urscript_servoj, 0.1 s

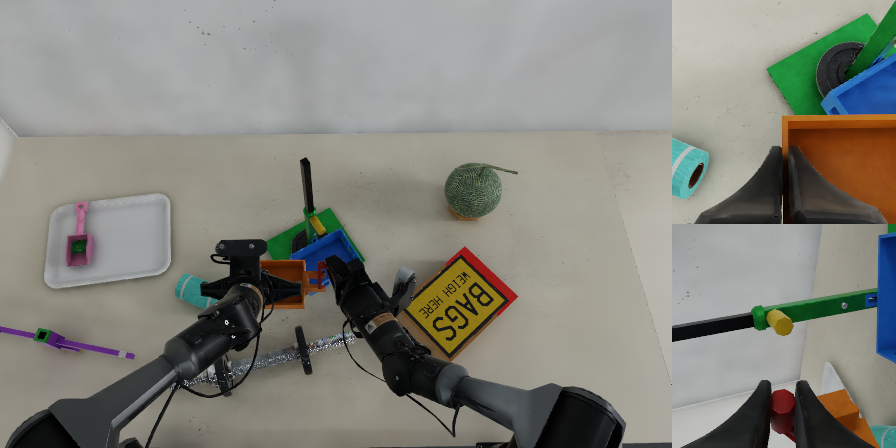R joints 56 89 -36 40 -40 73, 316 -13 211, 84 48 -26, -29 -1 -96, 13. L joints -43 85 -53 37 40 -67, 315 123 170, 58 -2 -82, -1 -100 1, 3. Camera -2 -7 1046, 43 -1 -90, -2 -100 0
servoj([0.9753, 1.5517, -0.6314, 0.6906, -0.6977, 1.2752]) # right
rq_move(222) # right
servoj([-0.7494, 1.4789, -0.9209, 0.6374, 0.6915, -1.1637]) # left
rq_move(248) # left

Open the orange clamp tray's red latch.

servoj([0.9828, 1.5335, -0.6298, 0.6738, -0.7063, 1.2732]) # right
rq_move(232) # right
servoj([-0.7456, 1.4810, -0.9282, 0.6292, 0.7080, -1.1555]) # left
rq_move(255) # left
